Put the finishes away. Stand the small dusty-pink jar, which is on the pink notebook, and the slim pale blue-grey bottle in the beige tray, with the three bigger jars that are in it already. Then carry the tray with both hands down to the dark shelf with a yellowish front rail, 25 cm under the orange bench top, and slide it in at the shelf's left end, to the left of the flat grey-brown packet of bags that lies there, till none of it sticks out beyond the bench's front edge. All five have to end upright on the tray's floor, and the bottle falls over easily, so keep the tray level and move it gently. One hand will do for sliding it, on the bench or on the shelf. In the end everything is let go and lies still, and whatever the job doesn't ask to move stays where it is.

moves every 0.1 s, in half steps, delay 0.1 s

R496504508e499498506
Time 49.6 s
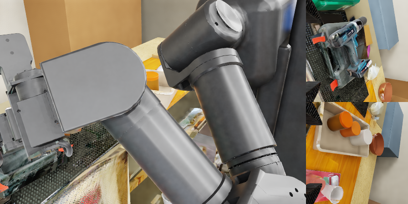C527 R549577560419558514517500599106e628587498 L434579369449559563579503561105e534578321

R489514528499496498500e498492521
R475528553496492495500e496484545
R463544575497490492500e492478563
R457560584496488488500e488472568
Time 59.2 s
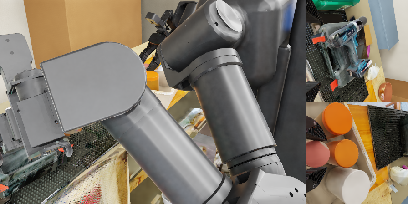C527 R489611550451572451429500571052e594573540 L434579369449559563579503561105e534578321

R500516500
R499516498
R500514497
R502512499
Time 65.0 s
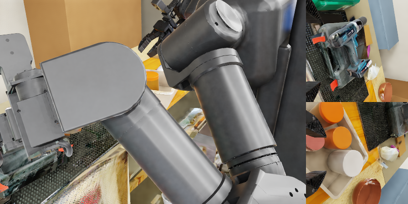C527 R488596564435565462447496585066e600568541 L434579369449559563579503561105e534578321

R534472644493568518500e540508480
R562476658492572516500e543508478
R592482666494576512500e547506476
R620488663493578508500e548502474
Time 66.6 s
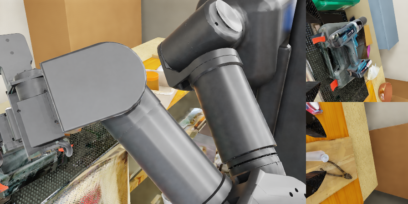C527 R558587638446558562575500566066e624567528 L434579369449559563579503561105e534578321

hold
R499512506
R497520510
R493528510
R491526512
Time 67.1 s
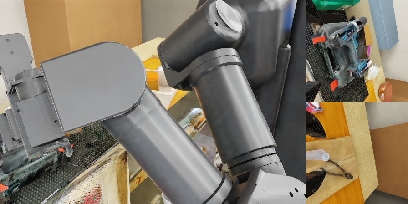C527 R558590639447558562576500566066e624567529 L434579369449559563579503561105e534578321

R492528513
R493520510
R492520509
R490522510
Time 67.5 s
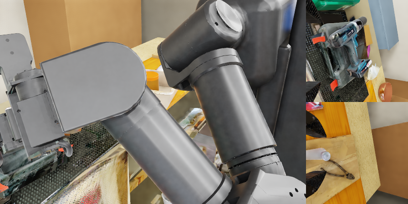C527 R557595641447558562575500566066e623568529 L434579369449559563579503561105e534578321

R491528512
R493520508
R493520508
R492522509
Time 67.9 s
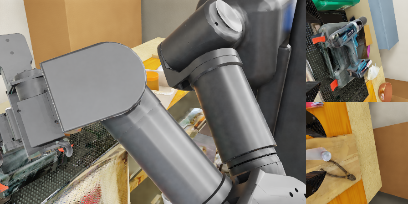C527 R556599643447558562575500566066e622568530 L434579369449559563579503561105e534578321

R492528509
R493520508
R493520508
R490522510
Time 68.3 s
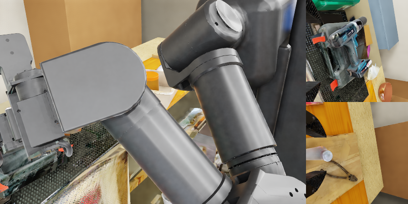C527 R554604645447558562575500566066e620569530 L434579369449559563579503561105e534578321

R489528508
R492520506
R492520506
R492522509
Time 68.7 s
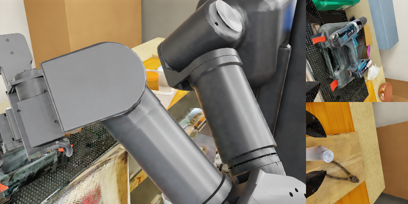C527 R553608647447558562575500566066e619569531 L434579369449559563579503561105e534578321

R494516505500500500460
R496506501500500500460
R498500501501500502460
R498500501501500502460
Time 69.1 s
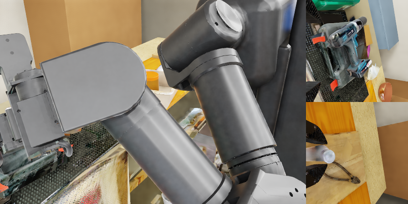C527 R552610647447558562575500566035e618570531 L434579369449559563579503561105e534578321

R499502498500500500471
R500500500500500500471
R500500500500500500471
R500492500
R500484500
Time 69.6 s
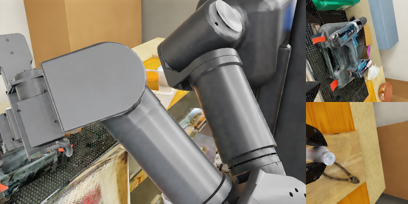C527 R552610647446557562575500566030e618570531 L434579369449559563579503561105e534578321

R498472501
R500466503
R500464503
R501466502
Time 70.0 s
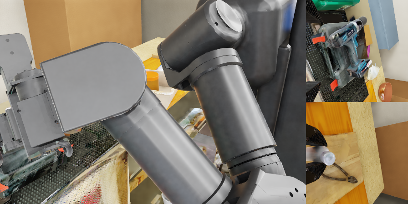C527 R552606647446558562575500566030e618569532 L434579369449559563579503561105e534578321

R501474502
R501474502
R501472502
R500464503
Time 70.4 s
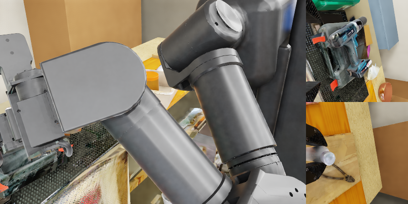C527 R552601647446558562575500566030e618567533 L434579369449559563579503561105e534578321

R500464503
R500464503
R500462503
R498470501
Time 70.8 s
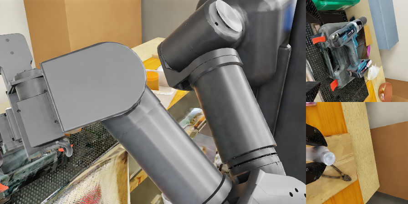C527 R552595647447558561575500566030e619565534 L434579369449559563579503561105e534578321

R497470502
R498468501
R498460504
R500460503
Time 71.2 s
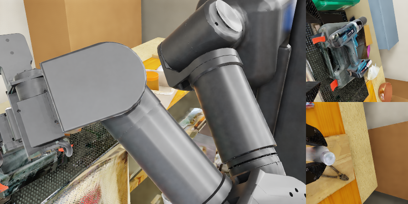C527 R552590647447558561575500566030e619563535 L434579369449559563579503561105e534578321

R500472503
R500476503
R498476501
R497478502
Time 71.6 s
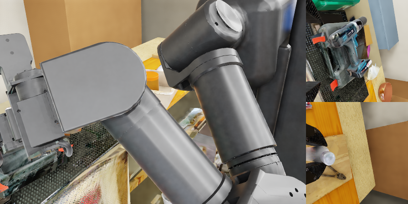C527 R552586647447558561575500566030e619561536 L434579369449559563579503561105e534578321

R498486504
R500494503
R500496500
R500496500
R498496501
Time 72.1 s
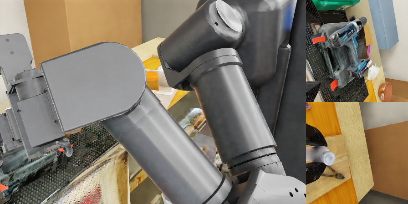C527 R552584647446558562575500566030e618560536 L434579369449559563579503561105e534578321

hold
hold
R494496495e502500499
R476494481503494500490e506500495
R454490457504484499490e514502489
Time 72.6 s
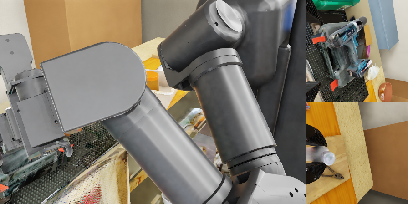C527 R551583646446557562575500566030e619561536 L434579369449559563579503561105e534578321

R435492431506476498490e521504482
R416490403509470498490e529504476
R409496376509466498490e536504471
R407502350508464497490e539500469
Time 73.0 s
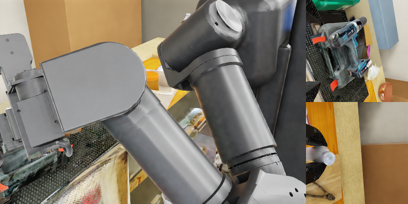C527 R536581631435554554562496578030e623561533 L434579369449559563579503561105e534578321

R409508329505460496490e541494468
R416514309500458497490e542488466
R430522298498460497490e542484466
R445526294496460495490e539482466
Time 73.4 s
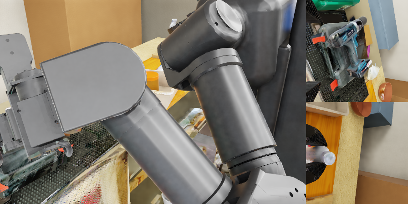C527 R517582595423553535538494592030e631560527 L434579369449559563579503561105e534578321

R460526298494464495490e535480469
R476522316492468496490e531478472
R489520344494472495490e528480477
R497516381495480496490e520484483
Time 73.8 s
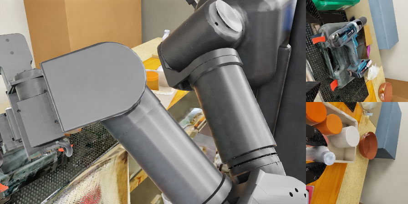C527 R509586556418556513514498599030e637556521 L434579369449559563579503561105e534578321

R499510428496490498490e512490489
R501506472e506494495
R501502494
hold
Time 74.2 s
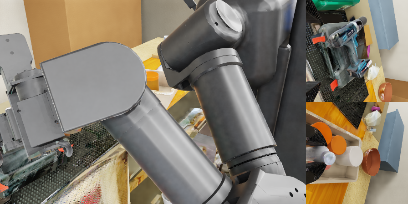C527 R509587544418557506508500600030e639554519 L434579369449559563579503561105e534578321

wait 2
R502512499
R502524499
R502530496
R502532496
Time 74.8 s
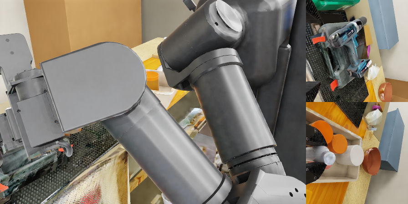C527 R509590544418557507508499600030e640554518 L434579369449559563579503561105e534578321

R502532499
R502536496
R502534496
R502536496
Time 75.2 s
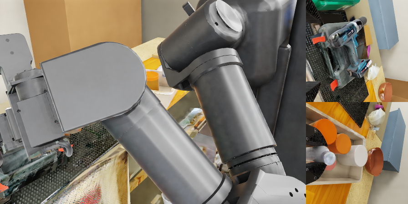C527 R509595544418557507507499600030e640555517 L434579369449559563579503561105e534578321

R503534498
R503534498
R503530498
R502524496
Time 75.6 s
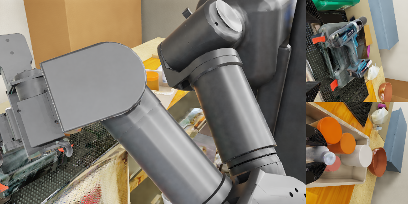C527 R509601544418557507507499600030e641555516 L434579369449559563579503561105e534578321

R500522497
R502522499
R502522499
R502520499
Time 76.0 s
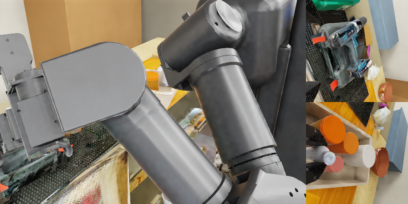C527 R509605544418557506508500600030e641556516 L434579369449559563579503561105e534578321

R502518499
R503516498
R502516496
R500516497
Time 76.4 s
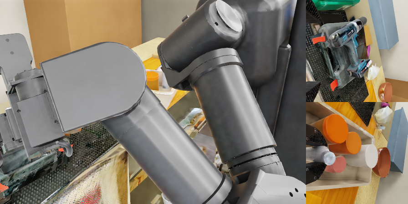C527 R509607544418557506508500600030e641556516 L434579369449559563579503561105e534578321

R502512499
R503510500
R500510500
R502512499
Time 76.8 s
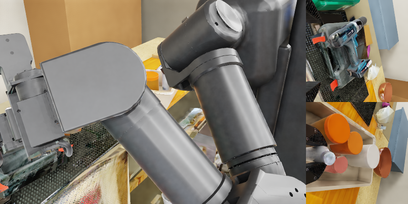C527 R509609544418557506507500600030e641556516 L434579369449559563579503561105e534578321

R502510499
R500508500
R502508499
R500508500
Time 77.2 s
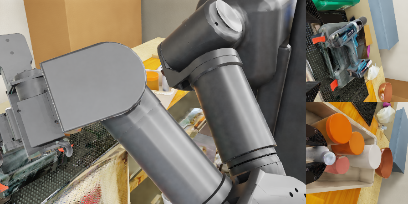C527 R509610544418557506507500600030e641556516 L434579369449559563579503561105e534578321

R500508500
R501508502
R501506502
R500506500
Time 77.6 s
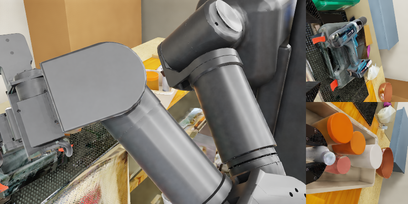C527 R509612544418557506508500600030e641556516 L434579369449559563579503561105e534578321

R500508497
R500508500
R500508500
R500506500
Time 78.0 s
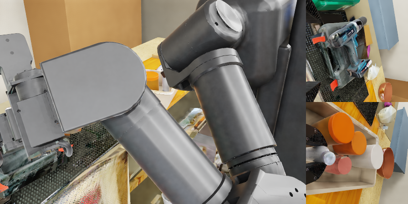C527 R509613543418558506507500600030e640556516 L434579369449559563579503561105e534578321

hold
hold
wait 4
R500500500500500500524
R500500500500500500524
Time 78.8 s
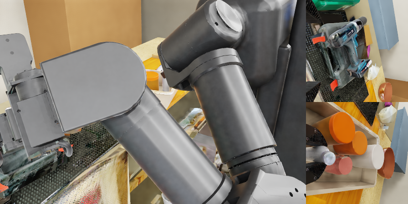C527 R509613543418558506507500600030e640557516 L434579369449559563579503561105e534578321

R500500500500500500522
R501500502500500500510
hold
hold
